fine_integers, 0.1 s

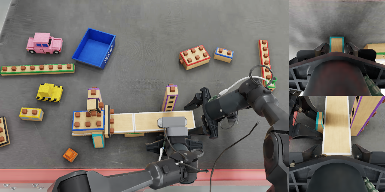R 324 -192 38, -2 63 -78, 100 3 0, 63. L 270 -123 22, 60 1 -80, -1 100 1, 31. Camera -6 -4 840, 46 -5 -88, -4 -100 3
32440,-19196,3813,-17990,-18442,-6358,6312,27037,-12310,2183,-109,25032,164,3075

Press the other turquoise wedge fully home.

29638,-19300,2696,-17280,-18671,-5085,2300,29808,-12026,4169,176,24150,72,0
